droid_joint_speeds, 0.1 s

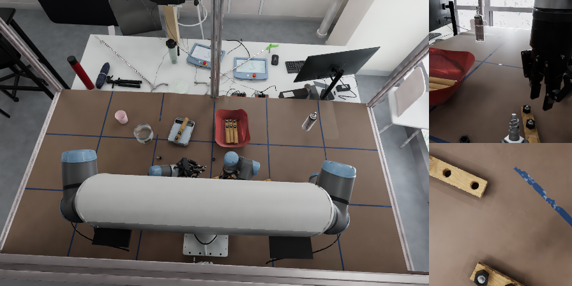R joints 23 -59 107 -97 105 209, 325 -114 82, 0 0 -100, -71 71 0, 36. L joints -19 -110 -90 -176 -91 -13, 348 49 134, 27 -84 -47, -95 -31 1, 21. Camera -155 -25 1609, 42 0 -91, 4 -100 2

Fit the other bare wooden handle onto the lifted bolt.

[-0.15, -0.40, 0.33, 0.08, -0.13, -1.46, 0.54, -0.04, -0.13, 0.50, -1.22, 0.10, 0.00, 1.00]
